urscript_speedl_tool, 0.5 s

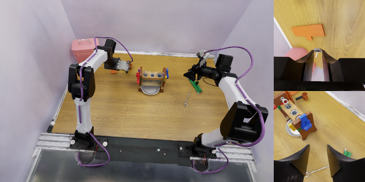R 311 638 550, -66 38 65, 70 1 72, 44. L -167 747 681, 17 91 37, -18 40 -90, 21. Camera 843, 1 84 54, 100 -2 0

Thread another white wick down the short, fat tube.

speedl(in_tool([0.000, 0.000, 0.000, 0.00, 0.00, 0.00]), a=5) # right
rq_move(122) # right
speedl(in_tool([0.117, -0.050, -0.022, 0.11, 0.39, -0.24]), a=5) # left
rq_move(255) # left
